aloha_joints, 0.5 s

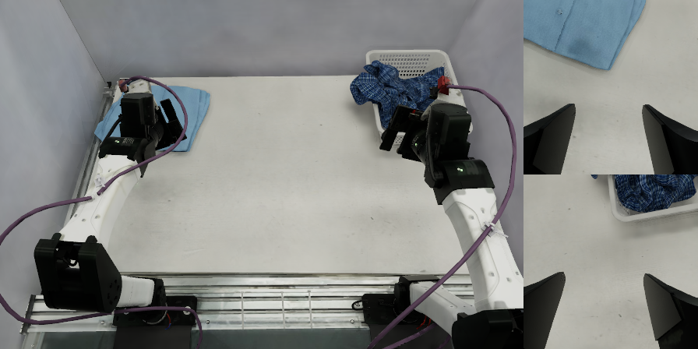R joints 3 60 61 -31 3 16, 327 -291 256, 86 -3 -50, -15 -97 -20, 84. L joints -5 78 66 -25 -9 -19, 392 285 209, 80 9 -59, 24 -96 17, 72. Camera -172 13 943, 51 3 -86, 0 -100 -3
[-0.090, 1.357, 1.149, -0.429, -0.159, -0.338, 0.86, 0.052, 1.056, 1.069, -0.541, 0.060, 0.271, 1.00]

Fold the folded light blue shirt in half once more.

[-0.096, 1.587, 1.228, -0.219, -0.107, -0.183, 0.77, 0.052, 1.056, 1.069, -0.542, 0.060, 0.271, 1.00]
